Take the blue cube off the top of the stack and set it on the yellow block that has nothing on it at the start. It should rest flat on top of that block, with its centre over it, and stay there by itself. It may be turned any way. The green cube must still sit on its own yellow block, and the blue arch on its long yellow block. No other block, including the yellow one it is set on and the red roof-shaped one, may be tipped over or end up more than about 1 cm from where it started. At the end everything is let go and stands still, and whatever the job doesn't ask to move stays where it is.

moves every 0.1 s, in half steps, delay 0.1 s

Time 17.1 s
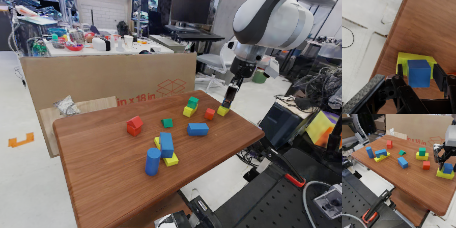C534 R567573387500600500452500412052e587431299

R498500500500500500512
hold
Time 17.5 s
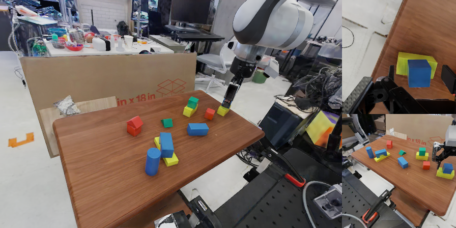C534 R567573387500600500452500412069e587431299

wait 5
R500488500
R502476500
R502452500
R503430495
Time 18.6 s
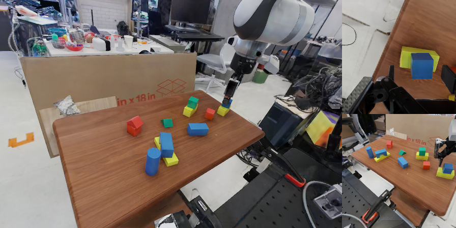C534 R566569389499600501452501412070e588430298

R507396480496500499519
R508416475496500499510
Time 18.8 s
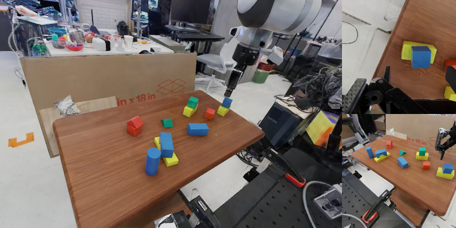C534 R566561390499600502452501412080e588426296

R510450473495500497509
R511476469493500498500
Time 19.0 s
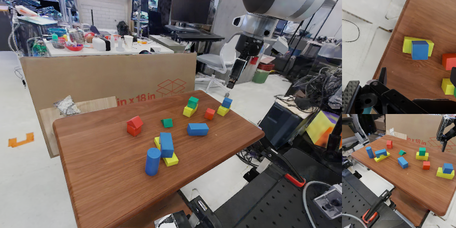C534 R566555391499600502452501412089e589424293

R511488471493500498500
R510492471493500498500
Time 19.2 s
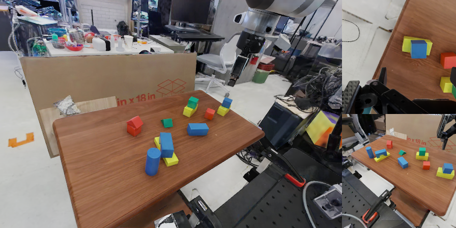C534 R566554391499600502452501412089e589423293

R510490475
R510490475
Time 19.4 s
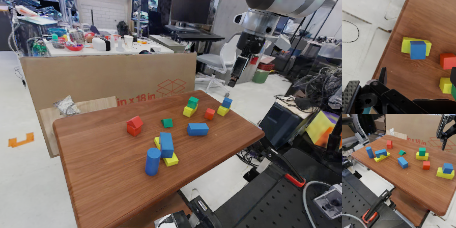C534 R566554390499600502452501412089e589423293

R508490475
R509490477
R509490477
R509490477
R509490477
R509490477
R507488480
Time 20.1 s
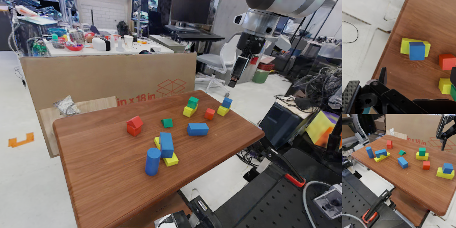C534 R566554389499600501452500412089e589423292

R506488484
R505490488
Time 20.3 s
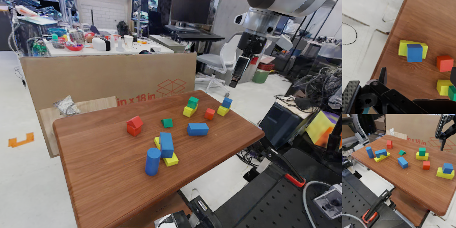C534 R566554388499600499452499412089e589422292

R504494493
R503498495
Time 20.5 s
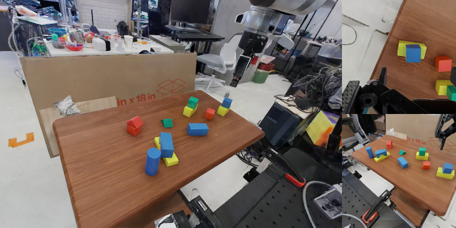C534 R567553388499600499452499412089e590422291

R503498495
R503498497
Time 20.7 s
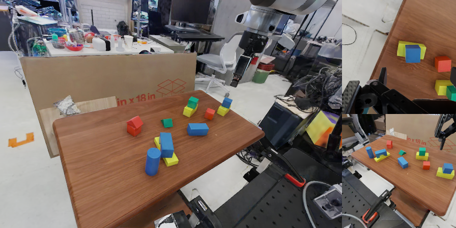C534 R567553387499600499452499412089e590421291

R503498497
R503498497
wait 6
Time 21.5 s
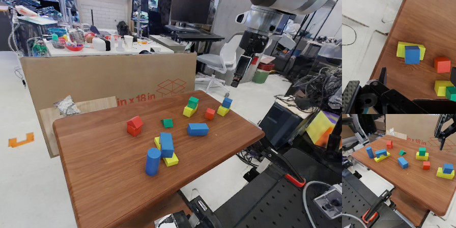C534 R567553387499600499453499412089e590421291

hold
hold
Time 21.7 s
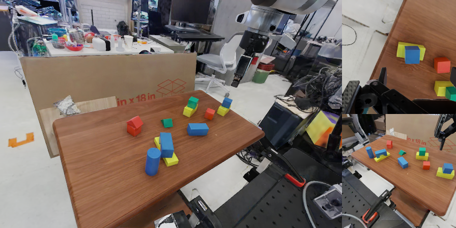C534 R567553387500600499453499412089e590421291

hold
hold
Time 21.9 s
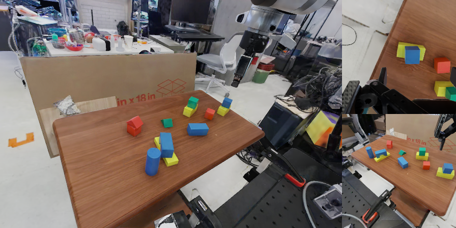C534 R567553387500600499453499412089e590421291

hold
hold
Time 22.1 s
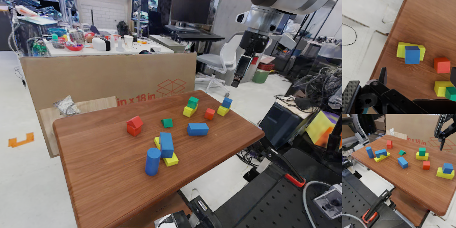C534 R567553387500600499453499412089e590421291

hold
hold
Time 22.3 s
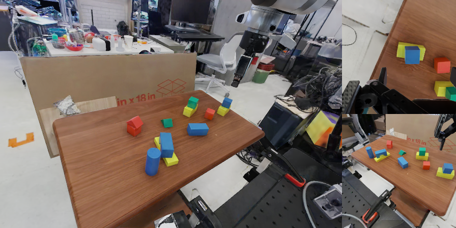C534 R567553387500600499453499412089e590421291

hold
hold
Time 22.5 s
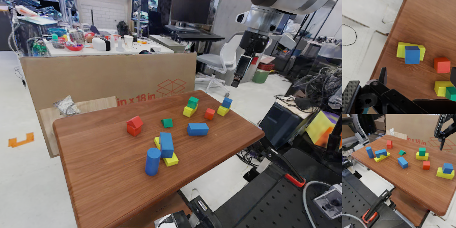C534 R567553387500600499452499412089e590421291

hold
hold
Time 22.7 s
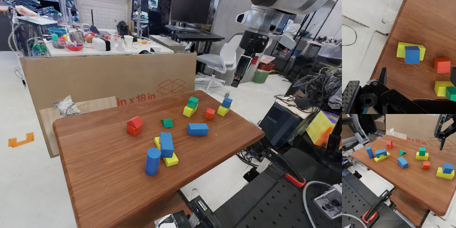C534 R567553387500600499452499412089e590421291

done
